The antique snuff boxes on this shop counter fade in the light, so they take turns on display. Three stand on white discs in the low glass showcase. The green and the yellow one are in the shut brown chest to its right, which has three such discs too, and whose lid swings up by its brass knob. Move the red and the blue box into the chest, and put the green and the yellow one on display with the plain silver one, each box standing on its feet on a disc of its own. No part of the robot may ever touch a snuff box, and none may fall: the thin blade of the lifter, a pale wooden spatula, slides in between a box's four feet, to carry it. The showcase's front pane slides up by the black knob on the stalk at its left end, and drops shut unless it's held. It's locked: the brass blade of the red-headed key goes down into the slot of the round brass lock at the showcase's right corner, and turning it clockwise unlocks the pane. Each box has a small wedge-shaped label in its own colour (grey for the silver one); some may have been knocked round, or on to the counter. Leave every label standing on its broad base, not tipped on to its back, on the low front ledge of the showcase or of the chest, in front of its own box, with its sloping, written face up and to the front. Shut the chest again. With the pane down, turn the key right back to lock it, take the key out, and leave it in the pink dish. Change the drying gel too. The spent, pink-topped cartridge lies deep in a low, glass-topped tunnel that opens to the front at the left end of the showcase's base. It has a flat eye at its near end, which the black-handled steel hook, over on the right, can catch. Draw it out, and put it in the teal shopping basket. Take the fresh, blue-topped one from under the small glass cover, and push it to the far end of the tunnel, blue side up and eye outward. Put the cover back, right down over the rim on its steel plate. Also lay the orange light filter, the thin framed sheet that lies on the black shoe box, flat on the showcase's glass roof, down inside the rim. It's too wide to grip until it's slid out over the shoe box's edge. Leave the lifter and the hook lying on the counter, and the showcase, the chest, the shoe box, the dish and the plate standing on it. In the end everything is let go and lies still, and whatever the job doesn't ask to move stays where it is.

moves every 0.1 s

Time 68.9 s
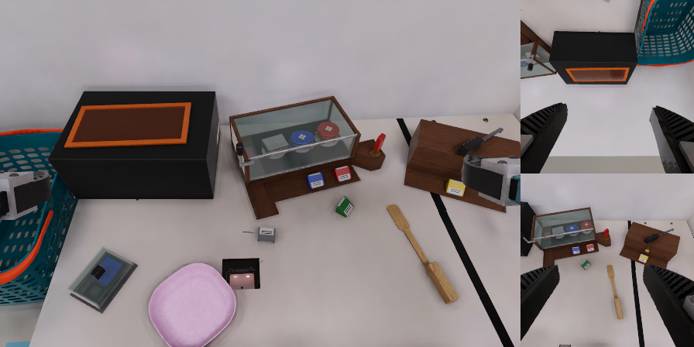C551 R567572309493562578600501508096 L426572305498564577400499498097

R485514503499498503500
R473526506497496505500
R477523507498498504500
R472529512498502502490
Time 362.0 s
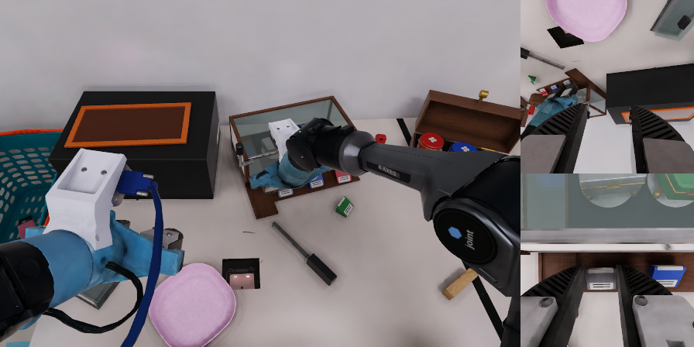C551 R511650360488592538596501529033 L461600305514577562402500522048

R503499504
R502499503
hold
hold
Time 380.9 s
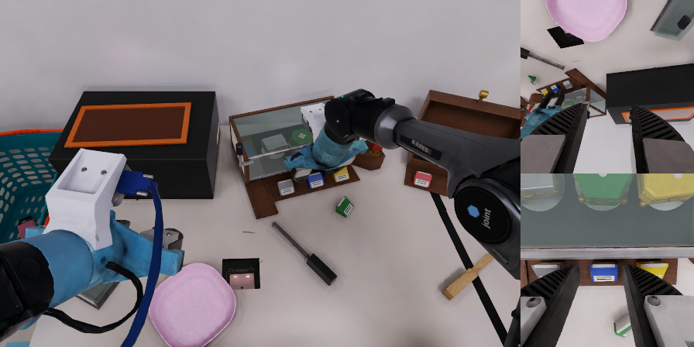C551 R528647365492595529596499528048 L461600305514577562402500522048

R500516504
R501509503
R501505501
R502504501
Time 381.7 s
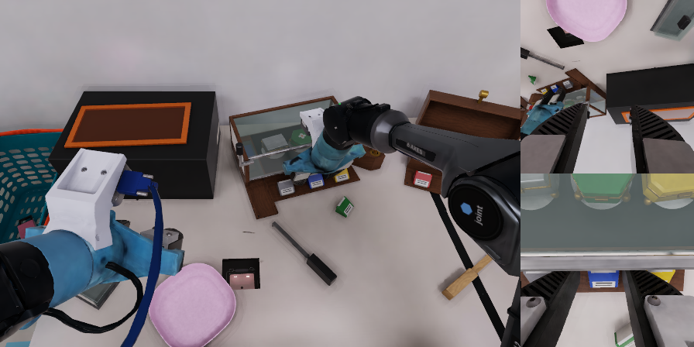C551 R528650365492595530596500528048 L461600305514577562402500522048

hold
hold
hold
R501501500499500500460
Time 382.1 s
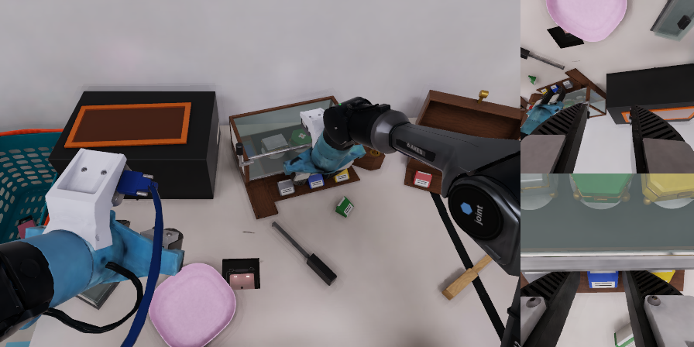C551 R528650365492595530596500528042 L461600305514577562402500522048

R500501500499500500460
R500500500499500500465
R500500500499500500467
R500500500499500500467
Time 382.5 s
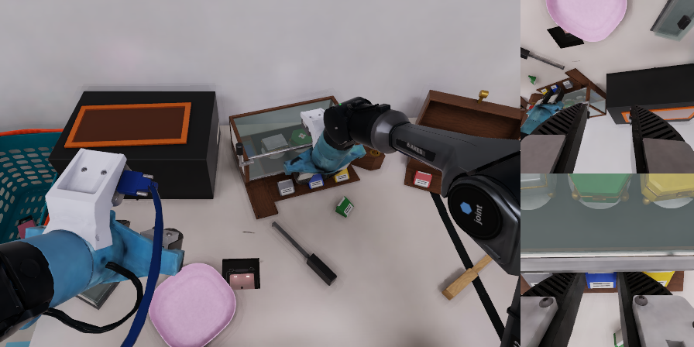C551 R528650365492595530596500527033 L461600305514577562402500522048

R500500500500500500467
R501485499
R503471498500501500490
R527462498500506500490
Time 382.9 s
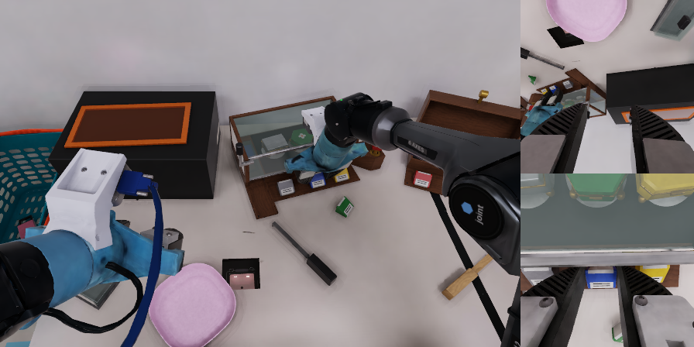C551 R529647365493596528596499526033 L461600305514577562402500522048

R548457498501512501490
R569465498502517501490
R579477495501519501490
R583489492500520501490
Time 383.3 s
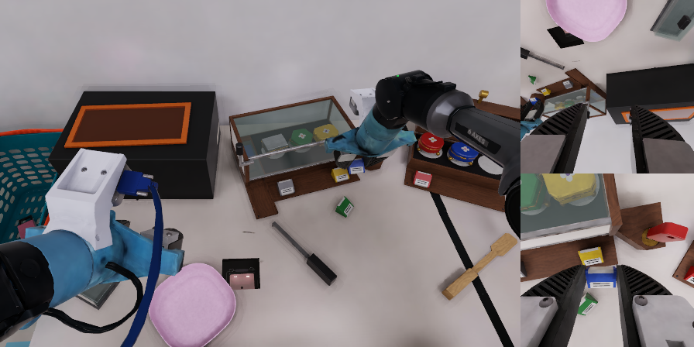C551 R552637365498595531600499508033 L461600305514577562402500522048

R583495492499520501490
R582500493500520500490
R580504494501520500490
R579509495502519500490
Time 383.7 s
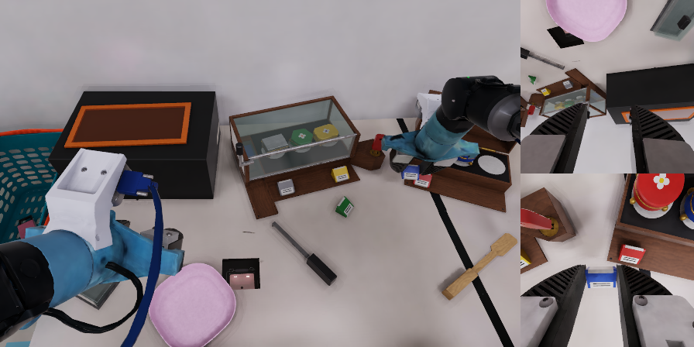C551 R580639361506596528599499483033 L461600305514577562402500522048

R579511497503519500490
R568517499503516500490
R556525500502513500490
R531527500501507501490
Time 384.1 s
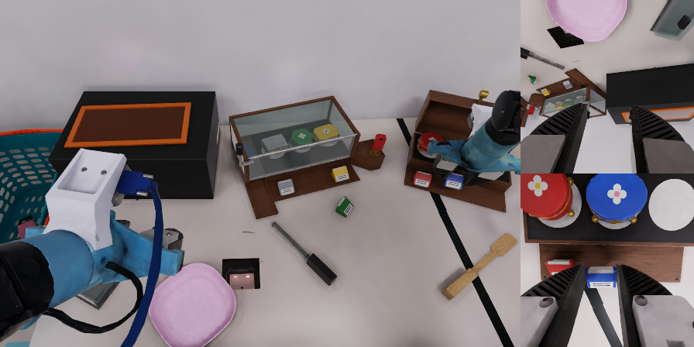C551 R603645360512595527594499465033 L461600305514577562402500522048

R513526501501503501490
R502516502
R498507503
R498501503
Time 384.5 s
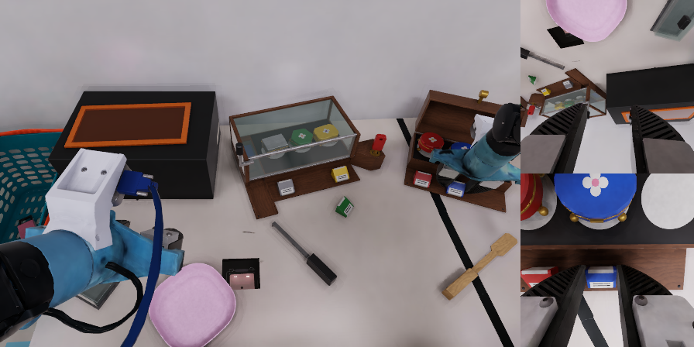C551 R605650360512596527593499463033 L461600305514577562402500522048

R498501502
R497501501
R498501501
R498501500
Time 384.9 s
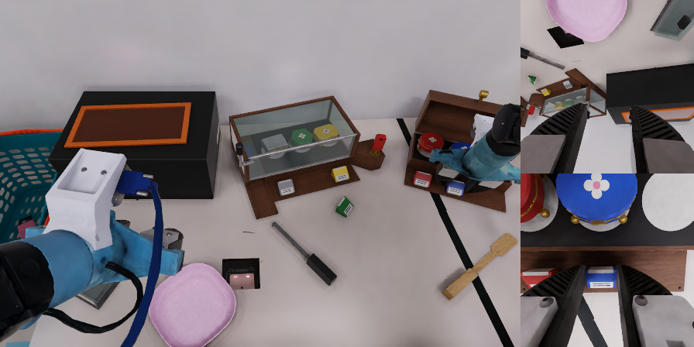C551 R605650360512595528593499464033 L461600305514577562402500522048

R498501500
R498501499
R498500499
hold
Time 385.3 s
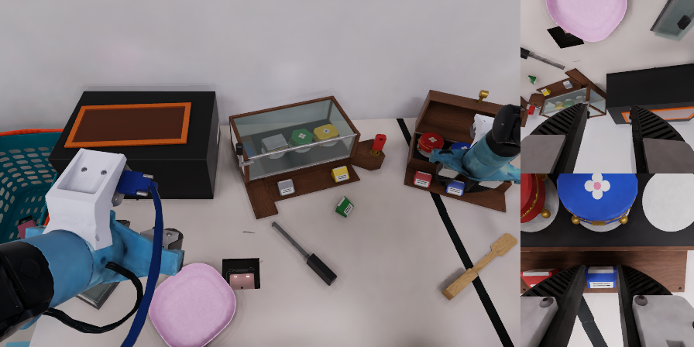C551 R605650360512595529593500464033 L461600305514577562402500522048

hold
R499500499500500500515
R499501499500500500515
R499501499500500500514
R501498502
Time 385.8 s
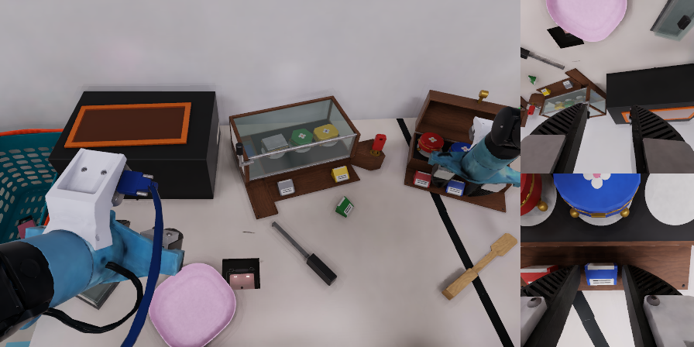C551 R604651359511595528593500463047 L461600305514577562402500522048

R502496503
R502497503
R502497503
R499483501
R497470498501499499500
R478464492499488499500
